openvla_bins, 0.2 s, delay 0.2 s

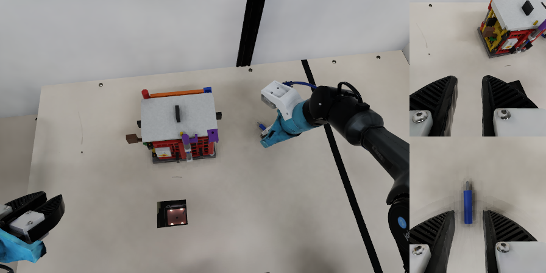R 175 -16 734, -22 17 96, 76 -58 28, 30. L -267 111 485, 35 -37 86, 94 11 -33, 23. Camera 686, 0 -42 -91

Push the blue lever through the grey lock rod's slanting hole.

128 129 130 128 128 128 74 128 128 128 128 128 128 61
